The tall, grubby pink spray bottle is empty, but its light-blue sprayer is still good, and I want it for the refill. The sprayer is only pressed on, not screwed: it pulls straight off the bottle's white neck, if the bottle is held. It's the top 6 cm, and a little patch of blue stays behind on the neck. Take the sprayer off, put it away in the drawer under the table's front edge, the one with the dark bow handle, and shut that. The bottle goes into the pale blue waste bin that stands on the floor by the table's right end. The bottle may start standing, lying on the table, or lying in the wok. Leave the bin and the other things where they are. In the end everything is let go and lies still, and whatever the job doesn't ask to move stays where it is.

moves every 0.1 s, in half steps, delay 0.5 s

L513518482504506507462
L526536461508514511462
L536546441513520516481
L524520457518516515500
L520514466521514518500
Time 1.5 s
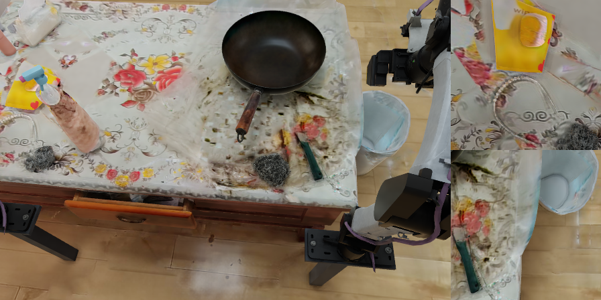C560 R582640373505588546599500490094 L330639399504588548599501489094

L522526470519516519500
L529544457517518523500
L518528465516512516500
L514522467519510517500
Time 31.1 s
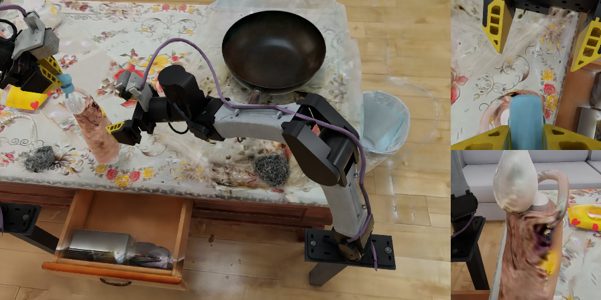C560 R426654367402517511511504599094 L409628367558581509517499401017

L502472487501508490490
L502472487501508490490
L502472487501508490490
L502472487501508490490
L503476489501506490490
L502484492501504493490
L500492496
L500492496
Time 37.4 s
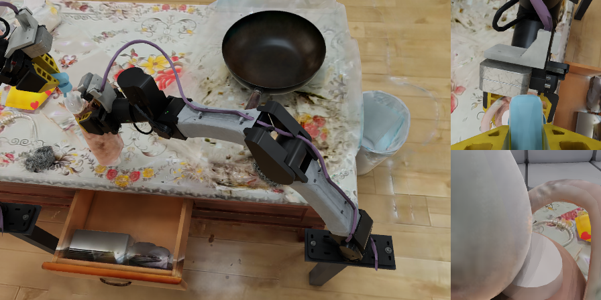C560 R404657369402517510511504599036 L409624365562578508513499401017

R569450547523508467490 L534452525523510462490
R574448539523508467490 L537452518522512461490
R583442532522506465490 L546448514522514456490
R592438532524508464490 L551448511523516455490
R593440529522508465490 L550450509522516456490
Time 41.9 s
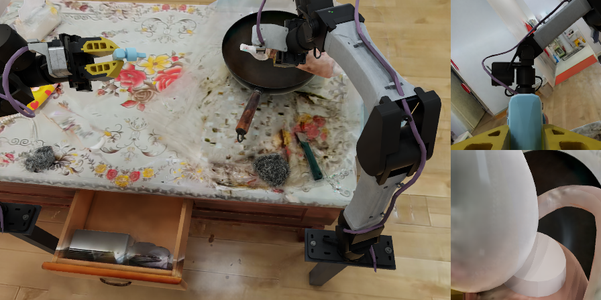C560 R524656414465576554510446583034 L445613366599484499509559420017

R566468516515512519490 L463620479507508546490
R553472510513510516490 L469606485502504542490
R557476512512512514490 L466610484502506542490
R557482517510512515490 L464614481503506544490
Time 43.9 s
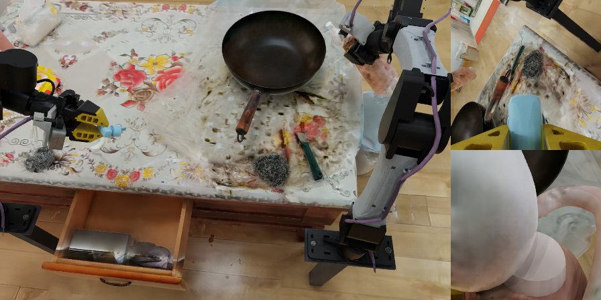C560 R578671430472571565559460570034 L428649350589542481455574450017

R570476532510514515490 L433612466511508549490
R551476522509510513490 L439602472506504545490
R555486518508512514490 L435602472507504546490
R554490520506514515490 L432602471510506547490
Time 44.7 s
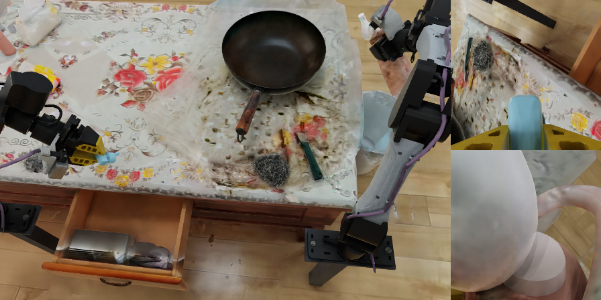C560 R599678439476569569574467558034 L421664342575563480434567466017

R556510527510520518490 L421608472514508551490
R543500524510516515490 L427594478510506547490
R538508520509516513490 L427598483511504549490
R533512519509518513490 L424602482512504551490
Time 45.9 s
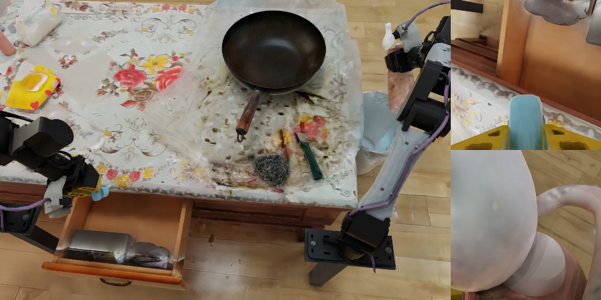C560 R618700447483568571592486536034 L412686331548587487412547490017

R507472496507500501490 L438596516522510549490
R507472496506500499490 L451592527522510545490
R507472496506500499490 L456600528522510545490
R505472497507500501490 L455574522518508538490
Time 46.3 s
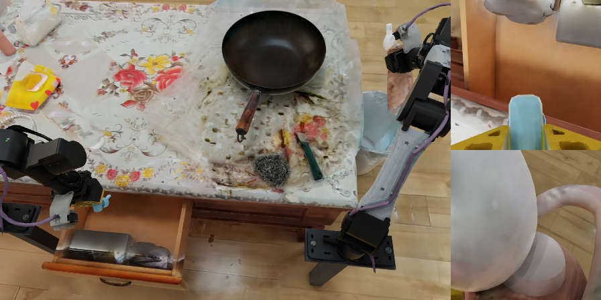C560 R619700447483567572593486534034 L409699328532595492405532500017

R505472497507500501490 L456556519513506527490
R505472497507500501490 L457548517510504522490
R505472497506500499490 L452556517508502523490
R505472497506500499490 L444558515507502526490
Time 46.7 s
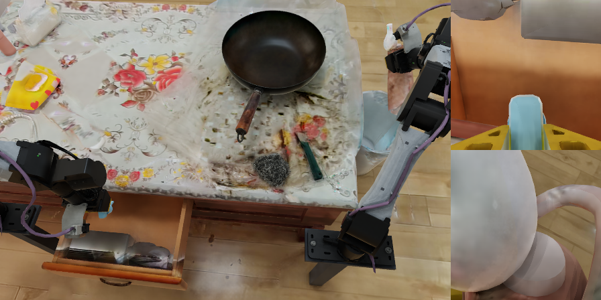C560 R619700447483567572593486534034 L408713330516599499401516506017

R505472497506500499490 L437554514506502528490
R503472496506500499490 L432550514506500528490
R503472496506500499490 L428550514505500529490
R503472496 L425548513506498531490
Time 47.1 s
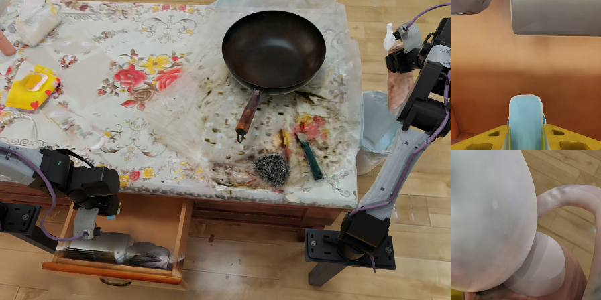C560 R619700447484567572593486534034 L411718331515599502402515510017

R502470499506500499490 L424546514506498531490
R502470499506498499490 L424546514506498531490
R504468498506498499490 L421542514506498531490
R504470498506500499490 L421538514506498531490
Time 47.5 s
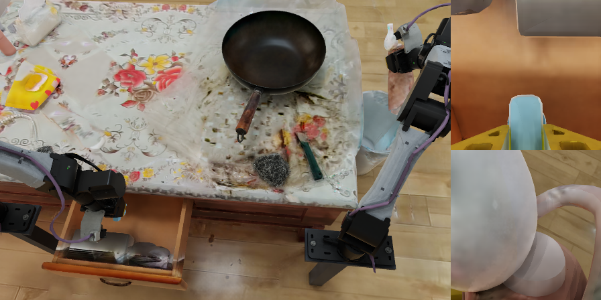C560 R619700447484567572593486534034 L413722331516599503402516511017

R502470499506498499490 L420532512506498531490
R502470499506498499490 L420530512503498530490
R502470499506498499490 L417530511504498532490
R502470499506498499490 L417530511504498532490
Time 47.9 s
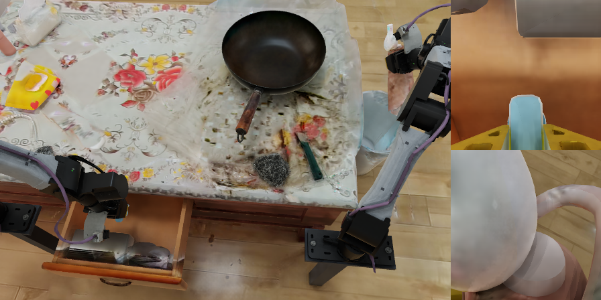C560 R619700447484567572593486534034 L413725332516599504402516511017

R502470499506498499490 L416530509504498532490
R502470499506498499490 L416530509504498532490
R500470500506498499490 L416530509504498532490
R498472501 L416528509504498532490
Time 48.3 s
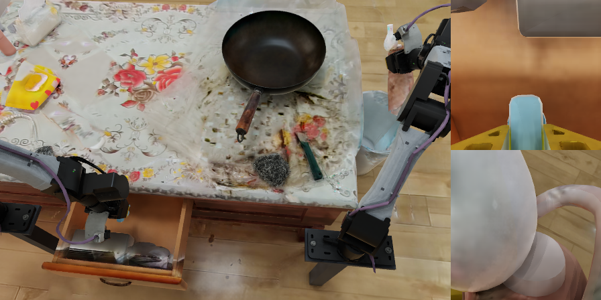C560 R619700447484567572593486534034 L413726332517599504402516512017

R496472502 L416528509504498532490
R496472502 L424524507503498530490
R496472502 L433520507504498528490
R496472502 L435520506501498527490
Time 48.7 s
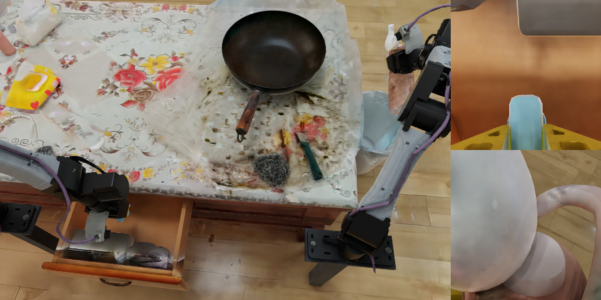C560 R620700447484567573593487533034 L413726332517599504402516512017

R496472502 L435520506501498527490
R496474502 L435520506501498527490
R496478502 L435518506501498527490
R497486499 L437518505501498527490
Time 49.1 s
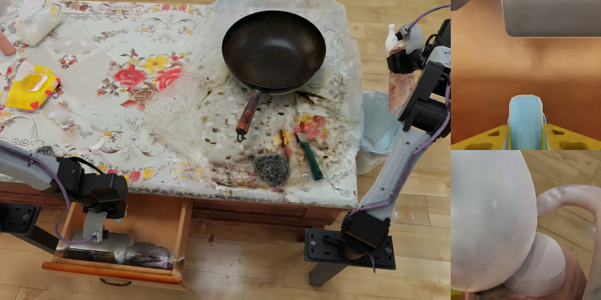C560 R620700447483567573593487534034 L411727333514599505402514512017

L440516503502500524490
R497504499 L446514502503500521490
R497504499 L449512503503500521490
L451512502502500520490
L454510503502500520490
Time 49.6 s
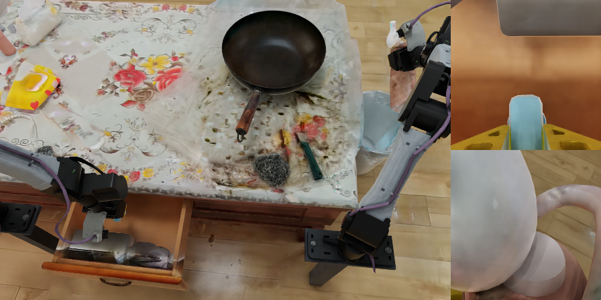C560 R620696447484565574593485534034 L410728333512599505401512511017

L453510501502500520490
L453510501502500520490
L454510503502500520490
L454510503502500520490
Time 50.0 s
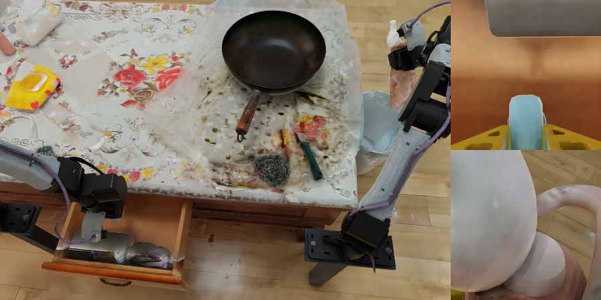C560 R620696447483565574593486534034 L409728333511599505401511511017

L453510501502500520490
L453510501502500520490
R499528503501500502490 L454536507502500520490
R496558505503498505490 L455564513502500520490
R492586507502498508490 L457586517502500520490
R495576507502498508490 L463564516501500515490
R494594510500498509490 L474544510501500511490
R494620510498500513490 L481532508501500506490
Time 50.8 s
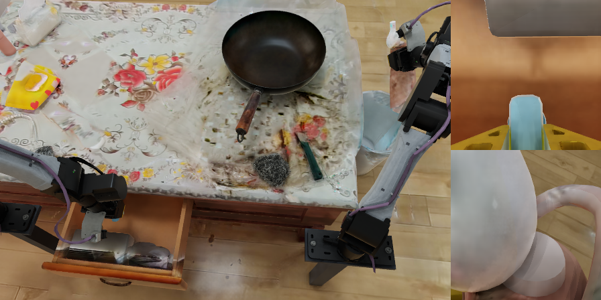C560 R620697447484565574593485534034 L409728333511599505401510511017

R489648506496500514490 L476540506502500508490
R490638499492500514490 L471534505501500511490
R489636497493500515490 L468532504502500512490
R490626503496500514490 L468534504501500511490
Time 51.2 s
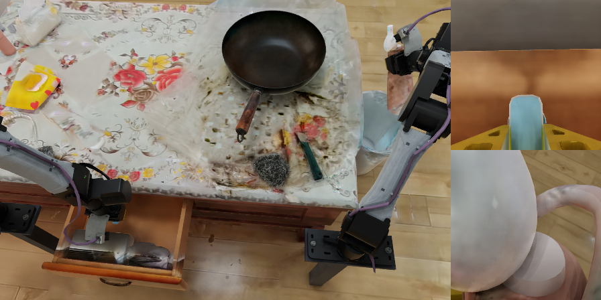C560 R619700448482561577592483535034 L406739335506600505401506511017

R489628506499498514490 L466540505500500513490
R489614501496500514490 L463532504500500513490
R489622497496500514490 L465520503500498513490
R491620500497500511490 L469508501501498511490
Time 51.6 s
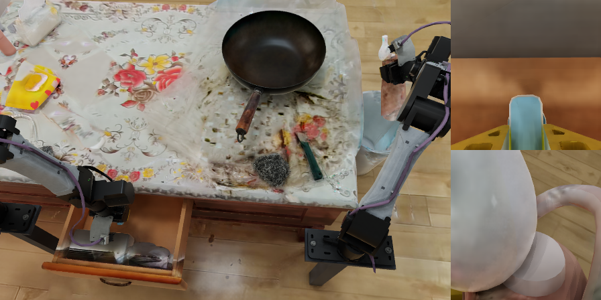C560 R618714448480561577593487535034 L408743336508600505401508511017

R491624505500500512490 L466508500500498513490
R492636502497500511490 L462508502500498513490
R493638499496500509490 L462508500501498515490
R495626498498500508490 L462508500501498515490
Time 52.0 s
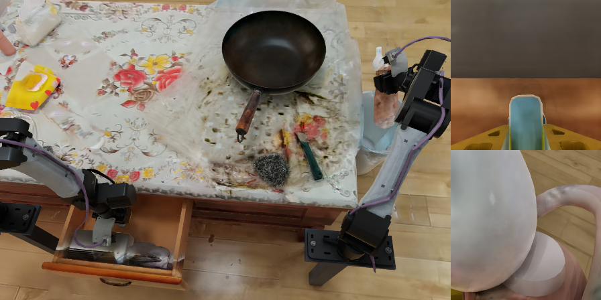C560 R617726449477559577593489536034 L408748336508600505401508511017

R495620498499500507490 L460508501500498516517
R496620497498500505490 L460508501500500516517
R495618496497502506490 L460508501500498516515
R493616492497502506490 L459478500500498516500
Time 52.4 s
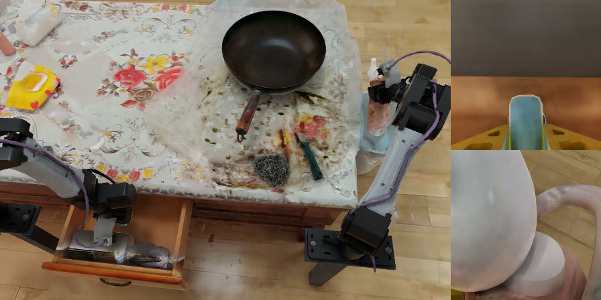C560 R617740450475558577593491537034 L408748336510599505401509511017

R491612487495502507490 L459448500500498516500
R491608487495502507490 L458420498500500516500
R491592487495502507490 L462424498500498513500
R488586486495502507490 L458426491502498517500
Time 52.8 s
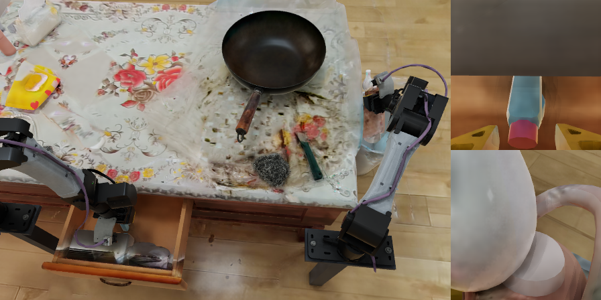C560 R617753451475557578592491537034 L408748336510599505401509511033

R490584485495500507490 L453428485504498520500
R490588485494500506490 L455416479506498519500
R488582482492500507490 L461428483507498517500
R482590476490500508490 L462446464516496516490
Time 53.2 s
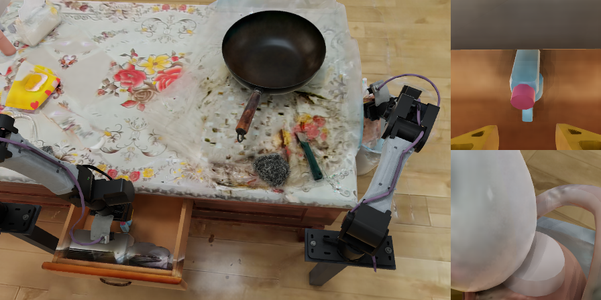C560 R617763451475557578593491537034 L409738336512599506401511511033

R483596473489502508490 L459466445524494519490
R483604473489502508490 L457468425532492517494
R483598468487502509490 L464472426536488512500
R480592463483502511490 L469480435541484507500
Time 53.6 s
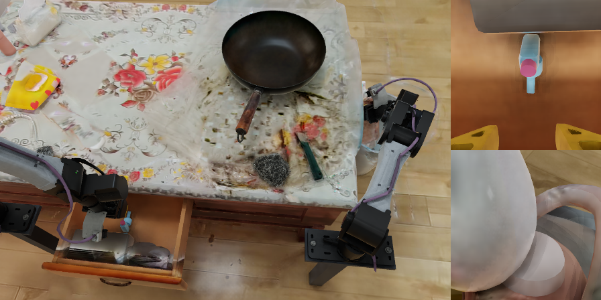C560 R618767453475555580592489536034 L409727334511599507401510513033

R480580463483502511490 L468490442543482508500
R481566469487502509490 L466498446547480511500
R483558473488502507490 L466498450550480509500
R486556474488502507490 L467492452551482506500
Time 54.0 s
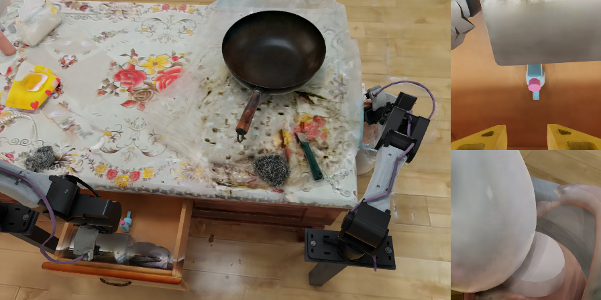C560 R619771454475553581592487537034 L408723320510598517402507518023

R484558475489502508490 L466490455551484506500
R484558475488502507490 L465488457553484505500
R484556475489502506490 L467486461556486506500
R483558473488502507490 L464482492547488506500
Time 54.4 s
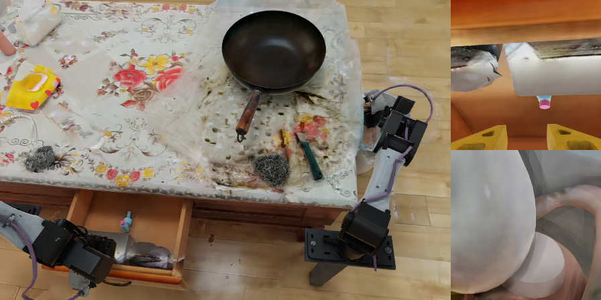C560 R618774452475555579592490537034 L409723304511594532402505517023

R483558473488502507540 L462498502543490508500
R483558473488502507540 L463512504542490509500
R483558473488502507535 L473530488542492507500
R483558473489502508505 L470522496536496508500
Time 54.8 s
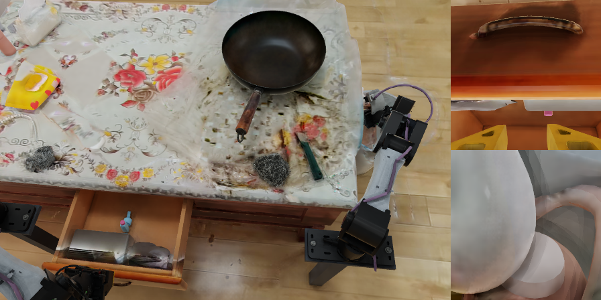C560 R618774452475555580592489537034 L410725288511587547401505515023

R482560471489502508500 L466528514532498508500
R481562469487502509500 L472534531527496508500
R481560469487502509500 L481542536523496505500
R486532462488502507500 L484530559522498506500
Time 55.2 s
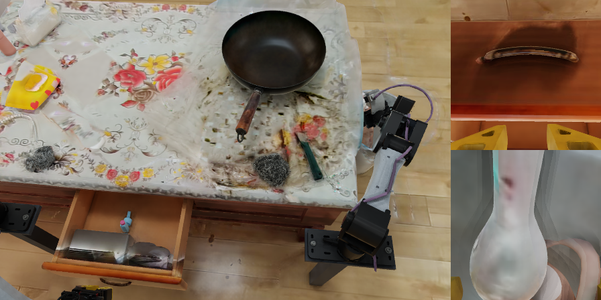C560 R618773453475555580592489537073 L409730281510582557401504511023

R490504453488502507500 L492508577518500504500
R494480444488502507500 L496490584515500503500
R507436462 L501478581513502502500
R525402479 L508466557509504500500
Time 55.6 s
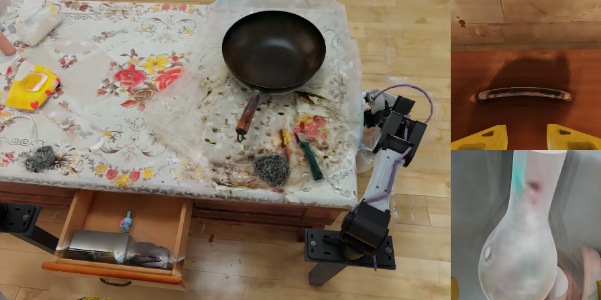C560 R618774453475555580592489537074 L406739278508578562401501511023

R529390482507500496500 L510460543508506498500
R523402476505500497500 L506466545512506500500
R513414470 L500470555513504502500
R503424469 L499468569514504504500
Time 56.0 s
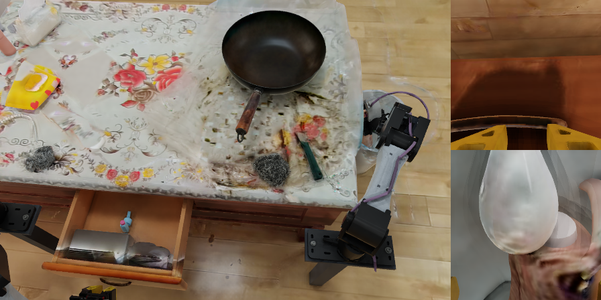C560 R614776444472560575593498537075 L405745289504576565400498508023

R499430469 L497466582516502505500
R499424473 L499464598519502506500
R498422476493498504500 L499464607522502506500
R498426476491498505500 L500464612522504506500
